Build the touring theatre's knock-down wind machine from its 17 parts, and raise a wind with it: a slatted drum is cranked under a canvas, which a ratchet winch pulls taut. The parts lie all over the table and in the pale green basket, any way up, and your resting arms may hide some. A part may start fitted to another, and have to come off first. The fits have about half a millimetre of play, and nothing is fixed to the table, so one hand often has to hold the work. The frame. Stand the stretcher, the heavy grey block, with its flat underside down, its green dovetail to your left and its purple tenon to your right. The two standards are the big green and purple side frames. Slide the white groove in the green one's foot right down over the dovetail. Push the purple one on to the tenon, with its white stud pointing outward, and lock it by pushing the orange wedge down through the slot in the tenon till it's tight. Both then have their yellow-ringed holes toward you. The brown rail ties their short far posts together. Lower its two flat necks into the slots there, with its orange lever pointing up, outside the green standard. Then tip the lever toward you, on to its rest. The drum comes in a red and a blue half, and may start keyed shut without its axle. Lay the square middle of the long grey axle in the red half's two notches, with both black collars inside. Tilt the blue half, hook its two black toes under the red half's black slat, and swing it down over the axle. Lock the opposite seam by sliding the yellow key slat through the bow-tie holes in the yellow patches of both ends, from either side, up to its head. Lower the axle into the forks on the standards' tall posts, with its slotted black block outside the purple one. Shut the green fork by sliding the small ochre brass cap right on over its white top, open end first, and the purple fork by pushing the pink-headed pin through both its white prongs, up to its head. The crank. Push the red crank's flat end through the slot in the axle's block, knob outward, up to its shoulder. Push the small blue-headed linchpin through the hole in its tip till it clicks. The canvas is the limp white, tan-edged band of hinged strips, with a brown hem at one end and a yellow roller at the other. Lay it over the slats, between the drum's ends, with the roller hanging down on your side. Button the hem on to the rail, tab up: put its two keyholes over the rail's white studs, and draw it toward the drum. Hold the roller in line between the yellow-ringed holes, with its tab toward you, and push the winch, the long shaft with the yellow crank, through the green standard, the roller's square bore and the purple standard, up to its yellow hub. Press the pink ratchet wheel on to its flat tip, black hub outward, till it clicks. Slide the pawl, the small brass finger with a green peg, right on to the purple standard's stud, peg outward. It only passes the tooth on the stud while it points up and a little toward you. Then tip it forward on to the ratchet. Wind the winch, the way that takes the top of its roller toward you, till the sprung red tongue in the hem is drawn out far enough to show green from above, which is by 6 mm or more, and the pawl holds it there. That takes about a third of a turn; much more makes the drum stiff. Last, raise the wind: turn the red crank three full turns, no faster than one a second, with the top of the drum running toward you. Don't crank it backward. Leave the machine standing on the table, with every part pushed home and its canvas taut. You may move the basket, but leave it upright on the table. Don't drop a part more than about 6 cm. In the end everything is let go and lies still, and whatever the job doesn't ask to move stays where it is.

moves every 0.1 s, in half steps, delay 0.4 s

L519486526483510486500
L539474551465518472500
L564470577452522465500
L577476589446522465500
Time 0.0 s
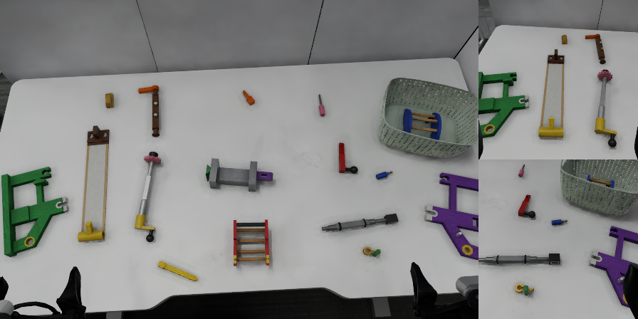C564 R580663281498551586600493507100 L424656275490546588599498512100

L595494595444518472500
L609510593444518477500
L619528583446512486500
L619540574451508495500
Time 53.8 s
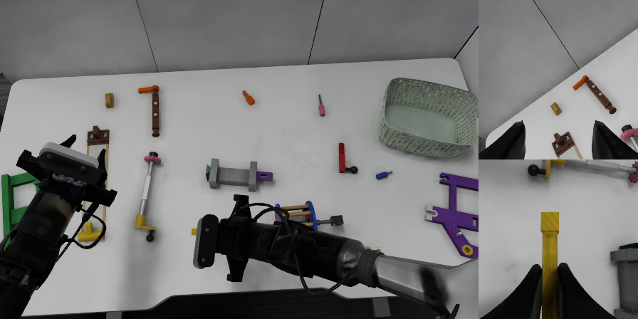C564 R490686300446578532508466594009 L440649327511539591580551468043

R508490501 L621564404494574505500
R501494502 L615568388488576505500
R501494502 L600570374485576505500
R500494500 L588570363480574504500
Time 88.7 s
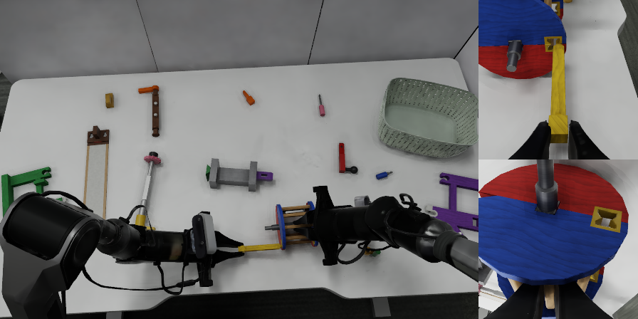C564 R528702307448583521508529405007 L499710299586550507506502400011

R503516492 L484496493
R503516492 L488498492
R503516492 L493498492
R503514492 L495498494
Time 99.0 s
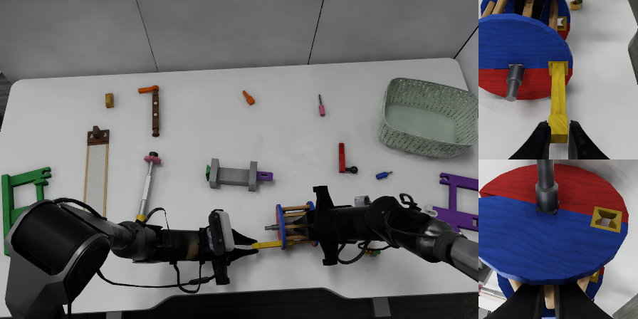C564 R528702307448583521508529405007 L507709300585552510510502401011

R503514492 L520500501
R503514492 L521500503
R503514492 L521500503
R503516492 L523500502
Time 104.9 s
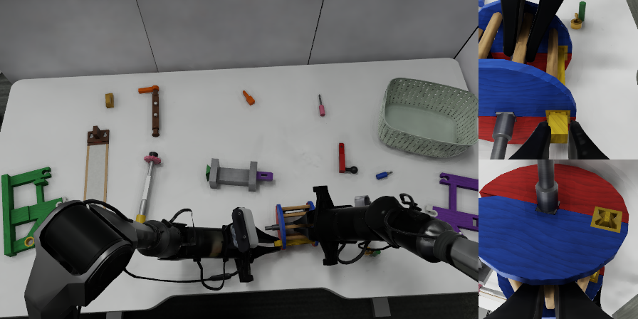C564 R528702307448583521508529405007 L518709301586550509510500400011

R503516492493502498495 L506500500
R503516492493502498495 L504500502
R503516492493502498495 L504498502
R502512493496502498495 L503500500
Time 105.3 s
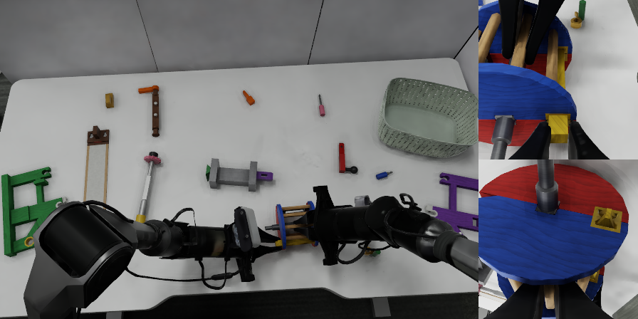C564 R528702307448583521508529405007 L518709301585551509510500400011

R500508494497500500495 L500500500
R502502499 L500500500500500500514
R501498502498502501495 L500500500500500500508
R500496503 L483490499
R500496503501502502495 L466480497
R500496503 L451472495
R500496503 L442472494
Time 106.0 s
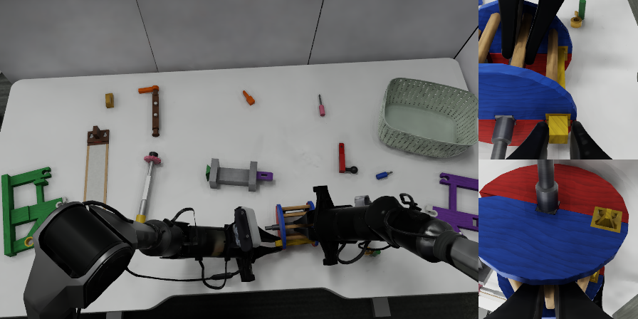C564 R528702307448583521508529405007 L519709301585552508510501400020

R499486498 L458480494
R498478494 L476490494
R497480479 L489494496
R494480468 L493496495
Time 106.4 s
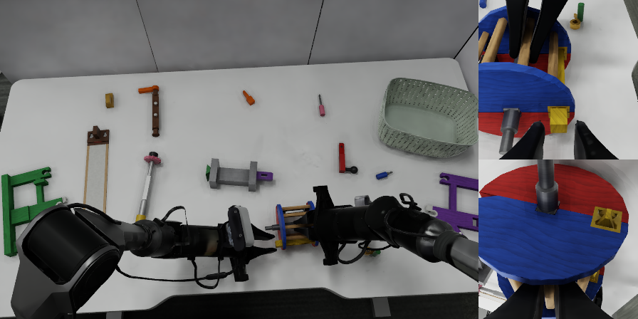C564 R528702307448583521508529405007 L513705301585552509509501400019

R492482475 L493496495
R492482481 L495496494
R490482485504500505495 L496498495
R490482485504500505495
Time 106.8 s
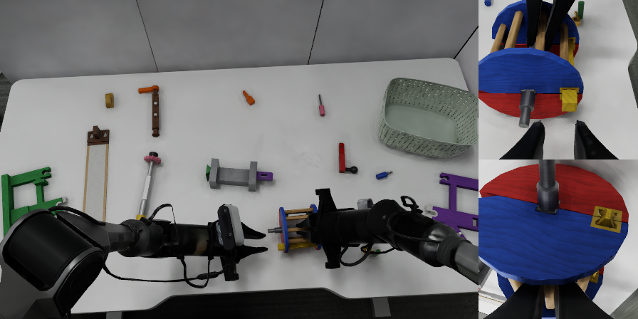C564 R529702303450584520508527404007 L511704301585552509510501400019

R489482491504502505495
R489488494505502506495
R489492496505502506495
R490492498504500505495
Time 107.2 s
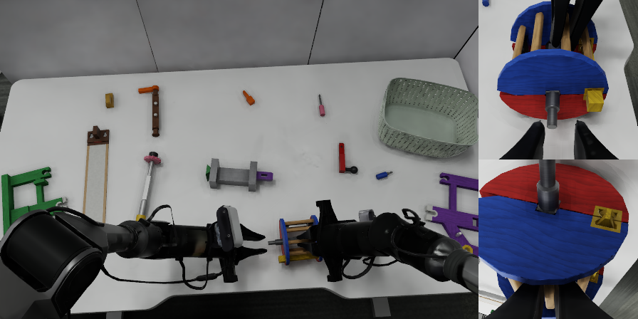C564 R529702299450584519509526404007 L510704300585552508509500400019

R492496499
R493502501
R493500501
R493500501
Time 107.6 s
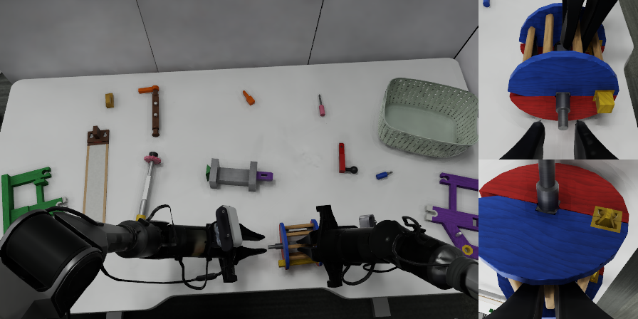C564 R529702298450584520508528404007 L510704300585552508509500400019

R494500502
R494500502
R494498502
R494498502
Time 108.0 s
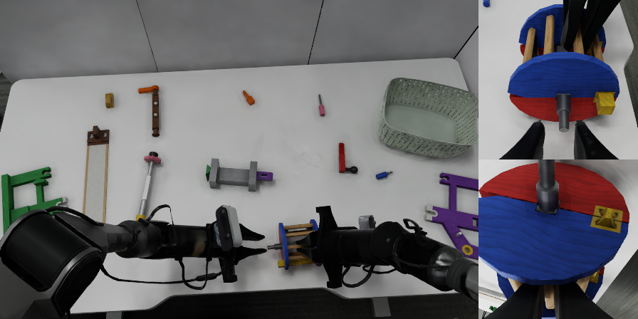C564 R529702297449583521509529405007 L510704300585551508509500400019

R494500502
R496498501
L475494551508482506535
R498498501500498500495 L453488601516466513535
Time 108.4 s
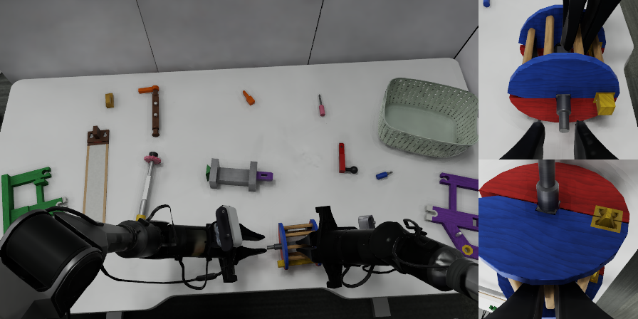C564 R529702297449583521509529405007 L510704300585551508509500400019

R500498500500500500514 L426484635521452519521
R498498501500500500509 L412480647523448520500
R506470500501500502505 L399480640520446520500
R511438501 L391480634515448521500
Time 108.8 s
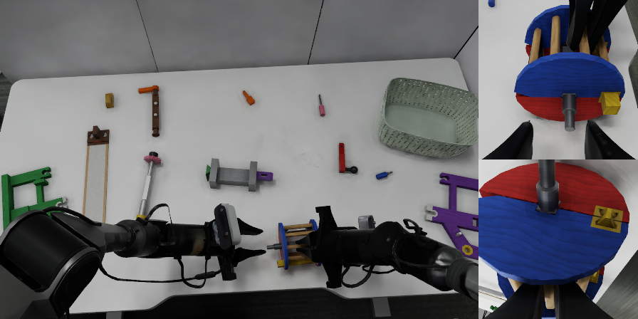C564 R529702297449583521509529405007 L507703305584553515516503401051

R511420501508494501500 L382486623511448522500
R508414506514488501500 L373492617508448522500
R505426512527472501500 L365496603504446523500
R499436517537460500500 L357496594501446523500
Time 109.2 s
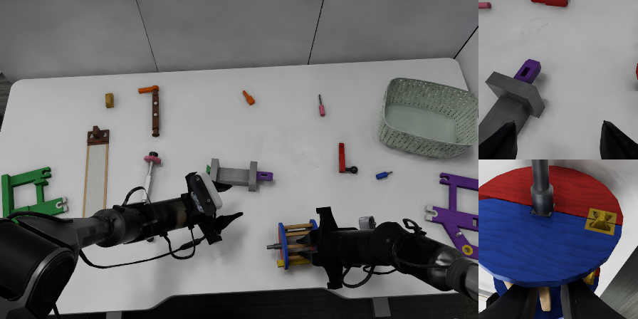C564 R530701297449584520509528404016 L494700325571558540539516409054

R494442521547448499500 L349494579498446523500
R490444525554444498500 L346494569497448521500
R488442526558442500540 L340494553493448519500
R488440526560442499540 L338492542489448518500
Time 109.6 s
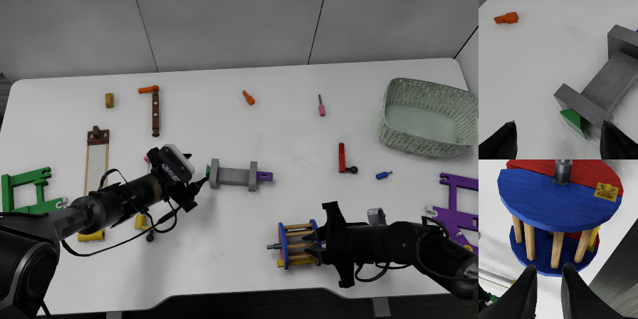C564 R531691296448583520522535409016 L469700344545564562563527427054

R488438526562444499540 L363492525488454513500
R488436526562446499540 L390492513489462509500
R491436526566448496537 L354492496484452509500
R491436526567448495520 L303490485478436508500
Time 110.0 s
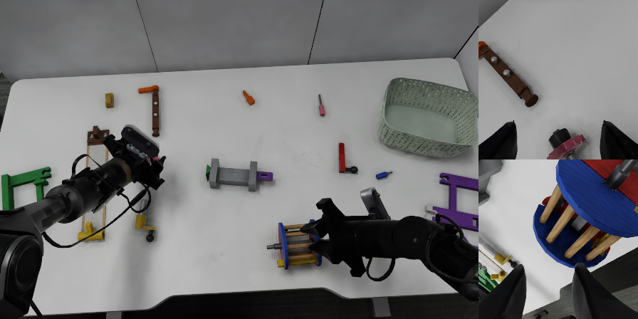C564 R530686298443579523546554430040 L447699352522569569576533443054

R492442528569450494505 L294488466471432504500
R494446529567452492500 L318488451469438498500
R495452531567454489500 L352486432470446486500
R496458530566454488500 L367486422472446482500
